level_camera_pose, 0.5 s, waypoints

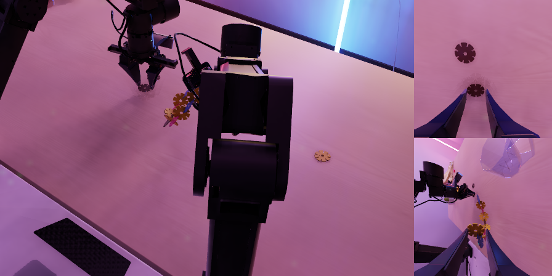R -21 549 746, -37 60 71, 50 77 -39, 31. L -150 680 972, -1 100 -1, 90 0 -43, 31. Camera 707, 0 66 75, 100 0 0
R495637436463560571550577461031 L462670493499600499590500457031

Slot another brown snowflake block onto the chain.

R495637436463560571550577461000 L482642468553584487582445482000
